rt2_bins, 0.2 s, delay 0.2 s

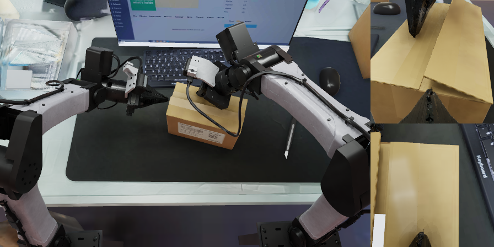R 357 -69 149, 19 50 -84, 95 -32 3, 0. L 351 31 139, -12 -97 -21, -99 12 0, 0. Camera -5 -3 813, 39 -3 -92, -5 -100 1

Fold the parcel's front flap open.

0 128 128 128 128 128 128 255 127 125 129 128 128 128 255
